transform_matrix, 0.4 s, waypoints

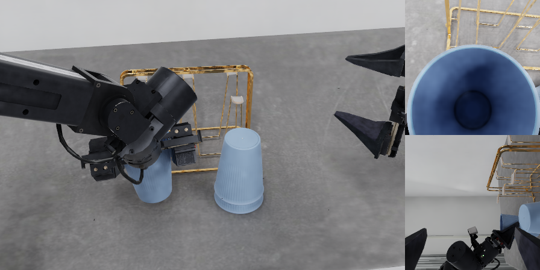R 209 -203 234, 62 78 -1, -1 0 -100, 87. L 253 81 101, 64 -8 -77, 1 -99 12, 74. Camera -340 74 598, 79 -11 -61, -13 -99 0
right matrix: 0.782 -0.012 0.623 0.209 -0.623 0.001 0.782 -0.203 -0.010 -1.000 -0.006 0.234; gripper: 0.087
left matrix: 0.772 0.013 0.635 0.253 0.083 -0.993 -0.081 0.081 0.630 0.115 -0.768 0.101; gripper: 0.074

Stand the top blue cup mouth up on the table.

right matrix: 0.782 -0.012 0.623 0.209 -0.623 -0.002 0.782 -0.203 -0.008 -1.000 -0.009 0.234; gripper: 0.088
left matrix: 0.767 0.022 0.641 0.254 0.020 -1.000 0.011 0.085 0.641 0.005 -0.767 0.084; gripper: 0.034
